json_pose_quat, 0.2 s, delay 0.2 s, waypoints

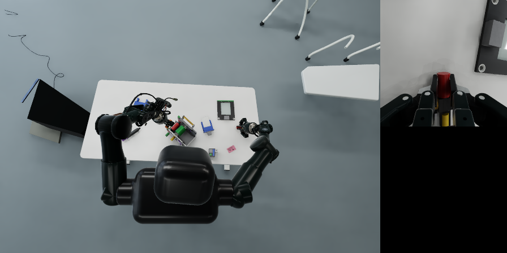R 427 -389 23, 32 31 -90, 91 16 38, 17. L 387 84 188, 7 -24 -97, -47 -86 18, 21. Camera 10 -45 1283, 31 0 -95, 2 -100 1
{"right": {"position": [0.427, -0.389, 0.023], "rotation": [0.030, 0.606, 0.763, 0.225], "gripper": 0.017}, "left": {"position": [0.387, 0.084, 0.188], "rotation": [0.108, 0.963, -0.237, 0.063], "gripper": 0.021}}

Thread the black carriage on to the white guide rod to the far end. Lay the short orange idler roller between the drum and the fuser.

{"right": {"rotation": [0.032, 0.604, 0.764, 0.225], "gripper": 0.000}, "left": {"position": [0.396, 0.050, 0.173], "rotation": [0.129, 0.930, -0.341, 0.046], "gripper": 0.000}}
